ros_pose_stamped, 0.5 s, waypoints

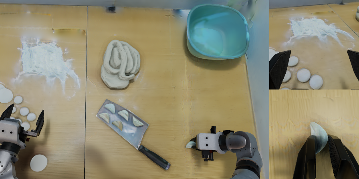R 184 -302 14, 3 55 -84, 100 -6 -1, 16. L 297 221 79, 92 -22 -32, -23 -97 1, 82. Camera 168 24 839, 24 -15 -96, -4 -99 15
right_pose: {position: {x: 0.1843, y: -0.3018, z: 0.0144}, orientation: {x: -0.700, y: -0.654, z: -0.205, w: 0.198}}
right_gripper: {position: 0.0158}
left_pose: {position: {x: 0.2975, y: 0.2214, z: 0.0793}, orientation: {x: 0.806, y: -0.091, z: 0.580, w: 0.074}}
left_gripper: {position: 0.0822}

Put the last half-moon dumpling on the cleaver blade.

right_pose: {position: {x: 0.1907, y: -0.2652, z: 0.0633}, orientation: {x: -0.731, y: -0.619, z: -0.218, w: 0.187}}
right_gripper: {position: 0.0139}
left_pose: {position: {x: 0.2975, y: 0.2216, z: 0.0793}, orientation: {x: 0.806, y: -0.090, z: 0.580, w: 0.074}}
